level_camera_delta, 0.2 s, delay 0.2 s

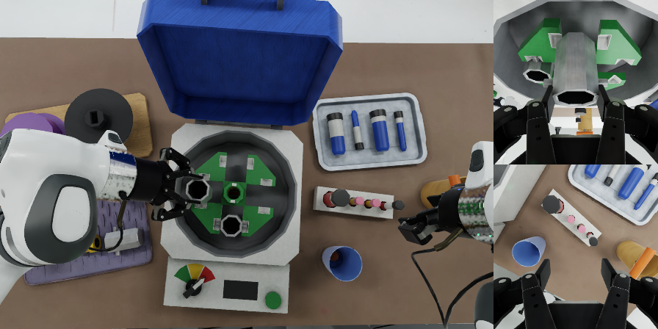R 327 580 3, 0 100 0, 83 0 56, 67. L -93 663 51, 62 78 -7, 9 2 100, 49. Camera 851, 2 99 16, 100 -2 0

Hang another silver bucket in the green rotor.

R500500500500500500499 L500501504501498501460
